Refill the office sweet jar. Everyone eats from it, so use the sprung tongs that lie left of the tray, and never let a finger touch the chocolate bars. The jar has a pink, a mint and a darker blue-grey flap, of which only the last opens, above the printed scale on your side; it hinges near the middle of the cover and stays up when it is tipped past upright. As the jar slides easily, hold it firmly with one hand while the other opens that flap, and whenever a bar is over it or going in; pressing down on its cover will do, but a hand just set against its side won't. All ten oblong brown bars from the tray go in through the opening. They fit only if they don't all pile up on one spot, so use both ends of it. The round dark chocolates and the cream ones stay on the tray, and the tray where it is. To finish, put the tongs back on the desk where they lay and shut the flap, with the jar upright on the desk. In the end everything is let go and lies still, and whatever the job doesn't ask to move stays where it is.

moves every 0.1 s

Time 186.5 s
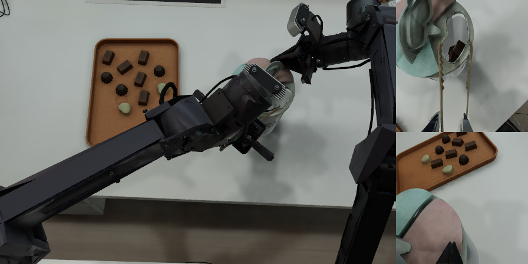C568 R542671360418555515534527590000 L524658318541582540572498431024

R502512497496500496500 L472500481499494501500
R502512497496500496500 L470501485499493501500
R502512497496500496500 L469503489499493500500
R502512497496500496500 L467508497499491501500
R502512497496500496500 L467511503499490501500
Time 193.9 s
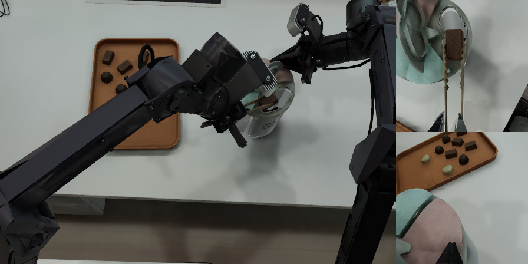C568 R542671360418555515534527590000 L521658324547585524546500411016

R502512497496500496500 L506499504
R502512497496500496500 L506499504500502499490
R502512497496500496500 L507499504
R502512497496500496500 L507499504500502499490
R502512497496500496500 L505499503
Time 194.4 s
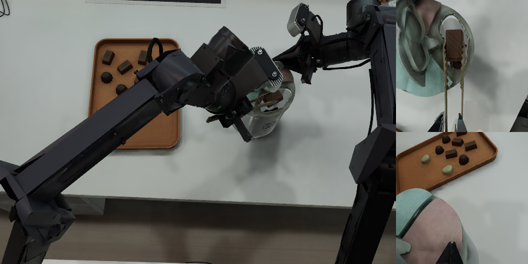C568 R542671360418555515534527590000 L524659327547585523544500410016

R502512497496500496500 L503498501
R502512497496500496500 L502497499
R502512497496500496500 L502497499
R502512497496500496500 L502497499
R502512497496500496500 L502497499
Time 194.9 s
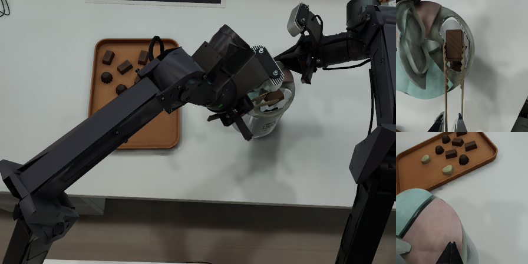C568 R542671360418555515534527590000 L524659327547585523544500410016

R502512497496500496500 L501498499
R502512497496500496500
R502512497496500496500
R502512497496500496500
R502512497496500496500
R502512497496500496500
R502512497496500496500
R502512497496500496500
R502512497496500496500
R502512497496500496500 L499502499500501500490
R502512497496500496500 L498506498499501501490
R502512497496500496500 L498507498
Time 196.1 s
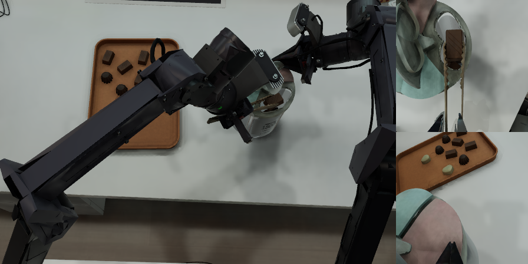C568 R542671360418555515534527590000 L524661326547586521543499410016

R502512497496500496500 L498506500
R502512497496500496500 L500501501501500499514
R502512497496500496500 L500498501501500499505
R502512497496500496500 L499496501
R502512497496500496500 L499497501501500500495
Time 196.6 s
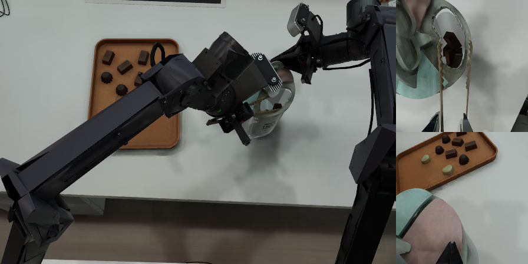C568 R542671360418555515534527590000 L524663326547586521542499409024

R502512497496500496500 L490489494
R502512497496500496500 L482481487500498500500
R502512497496500496500 L475482482500496500500
R502512497496500496500 L473490480499493501507
R502512497496500496500 L471499484499491501500
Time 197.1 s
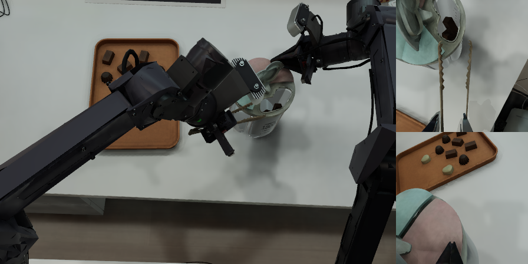C568 R542671360418555515534527590000 L514657319546586522546499411024

R502512497496500496500 L470502488500489501500
R502512497496500496500 L469506498500487500500
R502512497496500496500 L468509506500486500500
R502512497496500496500 L470513515500486501500
R502512497496500496500 L472514519500487501500
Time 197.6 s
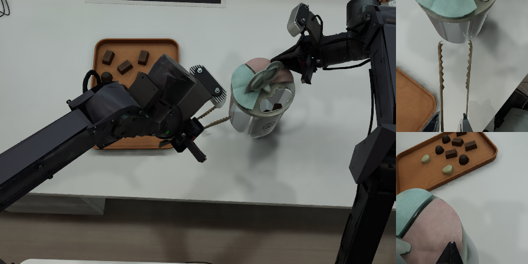C568 R542671360418555515534527590000 L499661319540587529561498421024

R502512497496500496500 L475515521500488501500
R502512497496500496500 L475515522500488501500
R502512497496500496500 L475515522500488501500
R502512497496500496500 L475514522500488501500
R502512497496500496500 L476514522500488501500
